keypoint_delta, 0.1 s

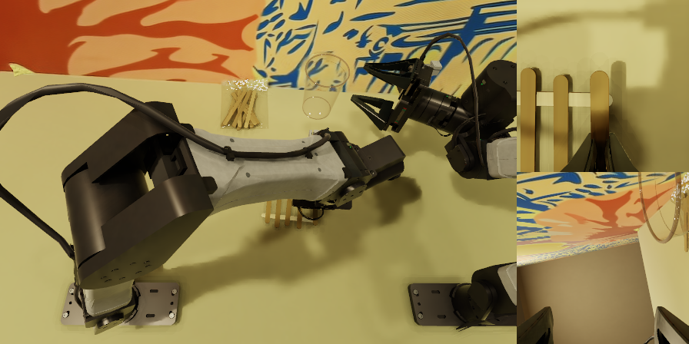R 192 403 365, -88 2 47, -7 98 -19, 64. L 119 559 219, 5 95 30, 100 -3 -7, 8. Camera 587, 0 90 43, 100 -1 0

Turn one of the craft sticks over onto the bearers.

R500500500500496501500504499 L498505499492500501501499500
